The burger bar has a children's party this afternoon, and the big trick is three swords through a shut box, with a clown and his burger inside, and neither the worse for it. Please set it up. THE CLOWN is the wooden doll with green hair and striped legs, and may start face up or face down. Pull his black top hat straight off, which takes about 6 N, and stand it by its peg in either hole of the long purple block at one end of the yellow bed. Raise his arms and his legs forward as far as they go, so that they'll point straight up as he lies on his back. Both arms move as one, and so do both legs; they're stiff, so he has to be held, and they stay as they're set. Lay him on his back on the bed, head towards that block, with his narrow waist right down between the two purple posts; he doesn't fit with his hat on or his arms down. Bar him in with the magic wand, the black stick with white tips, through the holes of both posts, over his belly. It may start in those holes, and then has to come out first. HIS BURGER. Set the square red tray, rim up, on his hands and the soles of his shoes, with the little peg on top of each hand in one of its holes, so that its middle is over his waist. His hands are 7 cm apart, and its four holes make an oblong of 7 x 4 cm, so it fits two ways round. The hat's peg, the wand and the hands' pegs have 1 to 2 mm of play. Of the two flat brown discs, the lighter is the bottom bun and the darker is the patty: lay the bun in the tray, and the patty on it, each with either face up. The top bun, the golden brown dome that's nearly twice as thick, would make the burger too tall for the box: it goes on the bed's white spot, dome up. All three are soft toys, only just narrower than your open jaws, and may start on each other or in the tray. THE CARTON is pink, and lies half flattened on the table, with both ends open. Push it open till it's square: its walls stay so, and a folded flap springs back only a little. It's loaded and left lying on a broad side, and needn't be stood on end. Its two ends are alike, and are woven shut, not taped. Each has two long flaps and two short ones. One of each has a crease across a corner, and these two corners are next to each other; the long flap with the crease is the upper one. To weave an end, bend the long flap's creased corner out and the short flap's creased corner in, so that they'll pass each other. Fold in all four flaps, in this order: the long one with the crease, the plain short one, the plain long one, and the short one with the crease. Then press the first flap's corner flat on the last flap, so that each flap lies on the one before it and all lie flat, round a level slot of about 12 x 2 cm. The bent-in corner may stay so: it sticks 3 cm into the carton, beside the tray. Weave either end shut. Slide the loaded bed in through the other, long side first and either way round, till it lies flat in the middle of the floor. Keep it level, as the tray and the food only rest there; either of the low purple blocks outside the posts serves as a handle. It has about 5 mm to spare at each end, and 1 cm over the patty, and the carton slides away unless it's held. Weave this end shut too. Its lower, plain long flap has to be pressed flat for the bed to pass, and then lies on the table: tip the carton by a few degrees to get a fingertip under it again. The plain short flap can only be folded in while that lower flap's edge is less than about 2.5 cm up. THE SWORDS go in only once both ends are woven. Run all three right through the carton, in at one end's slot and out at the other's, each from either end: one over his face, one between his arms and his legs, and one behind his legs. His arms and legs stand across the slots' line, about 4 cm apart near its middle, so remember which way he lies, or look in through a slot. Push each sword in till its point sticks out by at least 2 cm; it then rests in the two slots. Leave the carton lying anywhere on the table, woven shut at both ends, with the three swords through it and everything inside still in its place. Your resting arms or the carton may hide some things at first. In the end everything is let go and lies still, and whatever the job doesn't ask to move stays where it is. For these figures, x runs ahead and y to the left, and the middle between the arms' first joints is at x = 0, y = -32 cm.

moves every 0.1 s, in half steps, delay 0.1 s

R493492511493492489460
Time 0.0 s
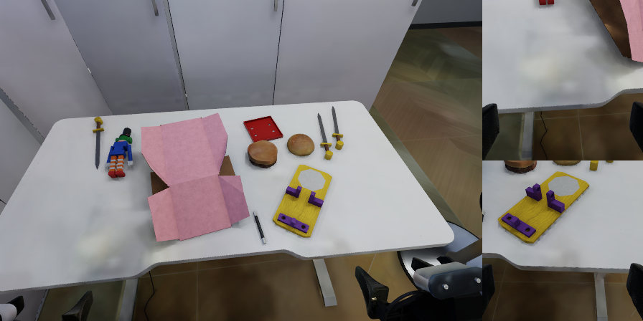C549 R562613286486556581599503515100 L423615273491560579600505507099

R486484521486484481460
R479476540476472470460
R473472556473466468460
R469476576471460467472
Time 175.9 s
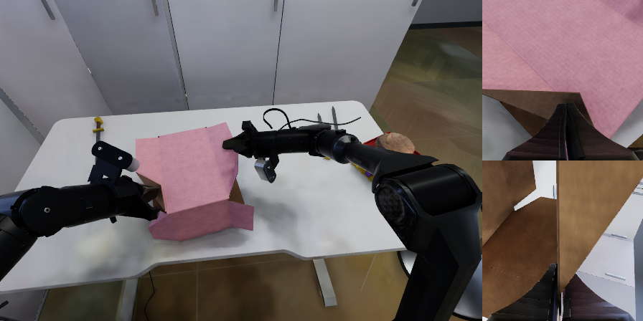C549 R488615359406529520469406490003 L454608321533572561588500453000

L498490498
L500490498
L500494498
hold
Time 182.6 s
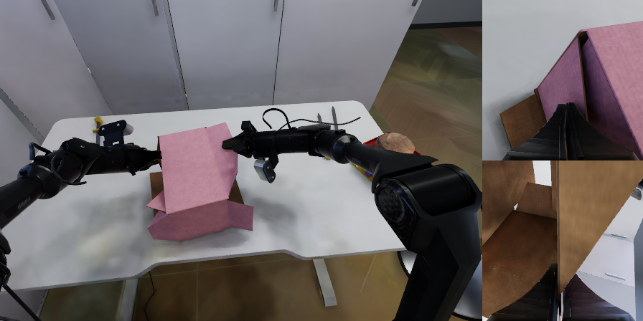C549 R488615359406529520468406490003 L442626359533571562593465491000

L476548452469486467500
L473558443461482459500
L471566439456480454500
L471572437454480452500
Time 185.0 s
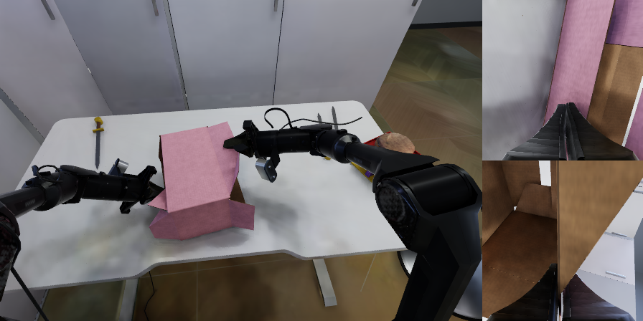C549 R489615360407529521468406490003 L447642343559572537560430539000

R496500498 L492494497
R496500498 L498494498
L500496498
hold
hold
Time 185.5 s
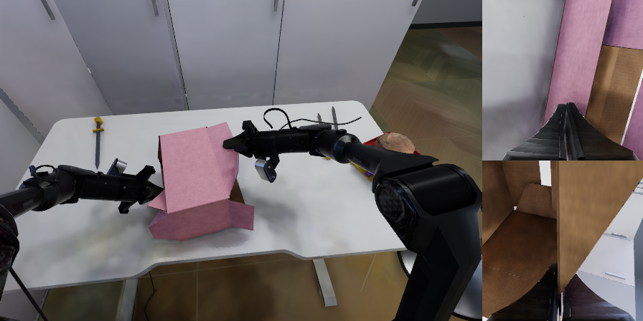C549 R488615359406529520468406490003 L447642343559572537560430539000

hold
hold
hold
hold
hold
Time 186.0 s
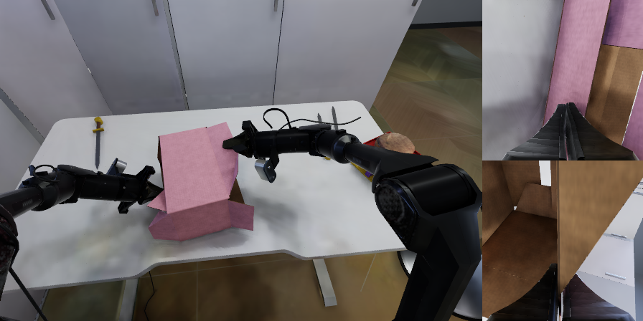C549 R488615359406529520469406490003 L447642343559572537561430538000

hold
L484480495
L467462491
L454452472508508505500
L448454453515516511500
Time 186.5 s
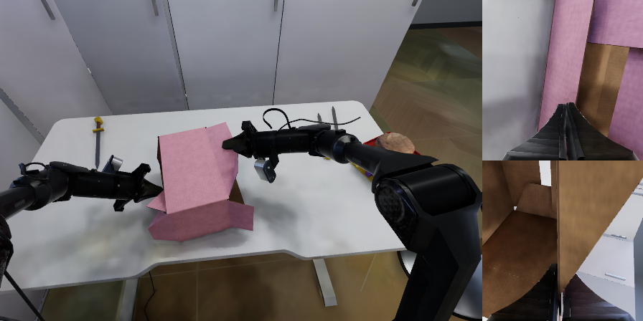C549 R488615359406529520469406490003 L443636341560571537562429534000

L465478437525528518500
L484500426530538523500
L497516421534542525500
L499518422536544525500
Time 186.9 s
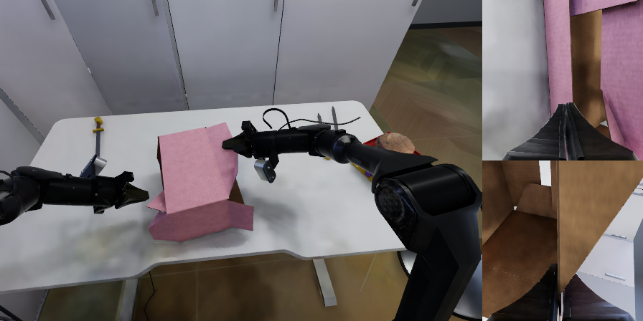C549 R488615359406529520469406490003 L440631332560571537572432513000

L498516424536544525500
L498514424536544525500
L498516424538544525500
L501516422538544525500
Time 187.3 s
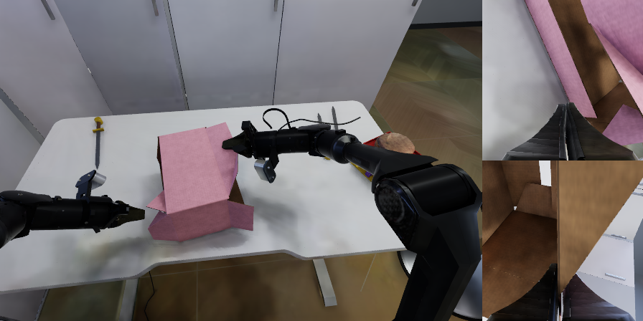C549 R488615359406529520469406490003 L441632318560570537580445475000

L508524426536542525500
L516532429534542525500
L534552459523528518500
L549568486511514509500
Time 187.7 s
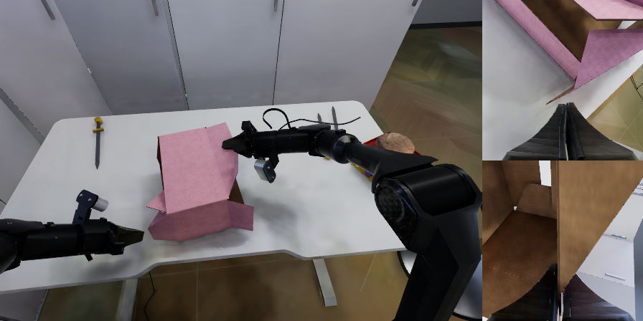C549 R488615359406529520469406490003 L443634308561570537576461448000

L536556523504500504500
L518542546500494502500
L505526557498492502500
L503518562498492504500
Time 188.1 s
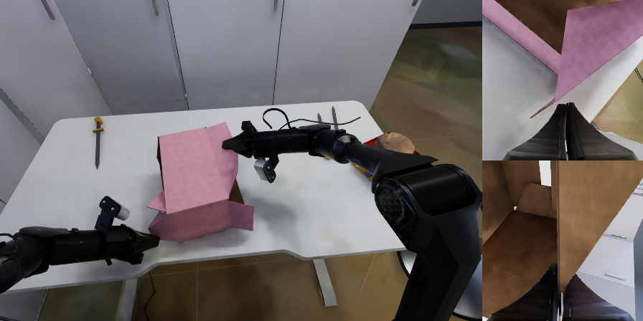C549 R488615359406529520469406490003 L450641311562570536573465442000

L507514563498492504500
L513514559498492502500
L516514550496490502500
R496500498 L517514542496490502500
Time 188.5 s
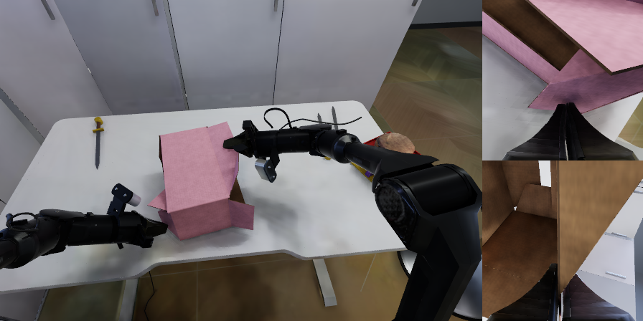C549 R488615360407529521468406490003 L453642318562570536573466440000

R496500496 L510512529496490502500
R496500496 L500512520496488500500
R496500496 L475500506496490500500
R496500496 L454490496496490500500
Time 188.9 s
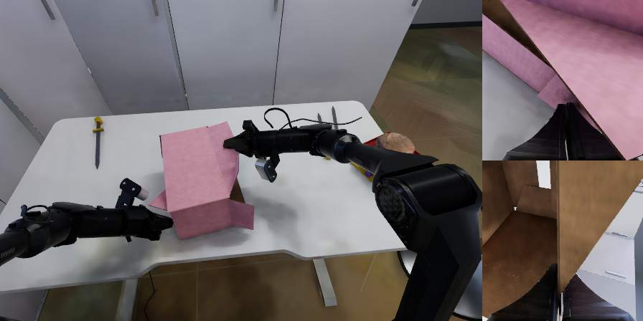C549 R488615360407529521468406490003 L455642322561570536574466441000

R496500496 L439462489500492502500
L433440482501498506500
R504500502 L449420490509502513500
R504500502 L464410497516506519500
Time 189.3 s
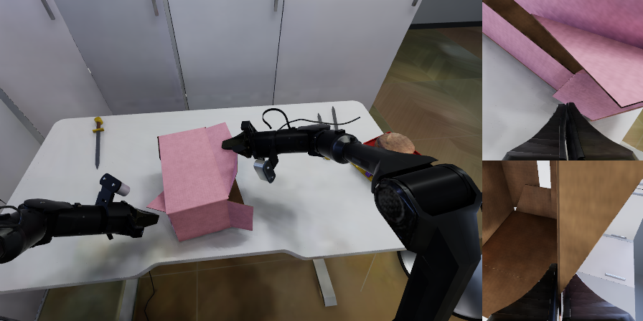C549 R487615359406529520468406490003 L446632321559570540575471441000

R504500502 L478406504524506524500
L485402509528508526500
L507430517526506524500
L526460524524504522500
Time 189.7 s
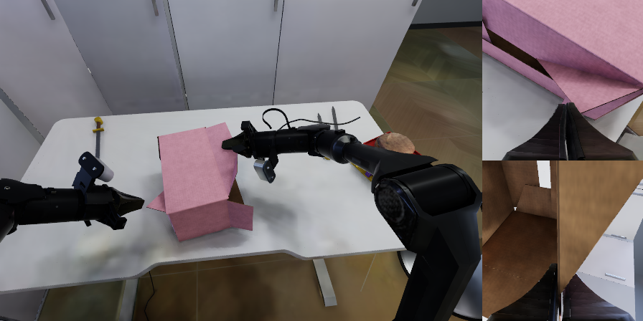C549 R487615359406529520468406490003 L444615321552571547573492432000

L536508523515500513500
L534538525509494509500
L519556510502490504500
L508564497500490500500
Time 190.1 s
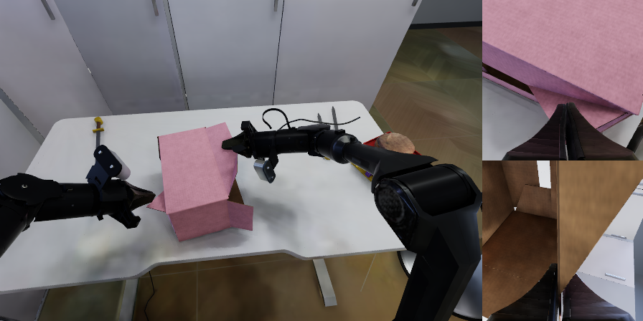C549 R487615359406529520468406490003 L452617323550571550570501428000

L501564490498490498500
L503564488500492500500
L509558491500492500500
L515554491500492500500
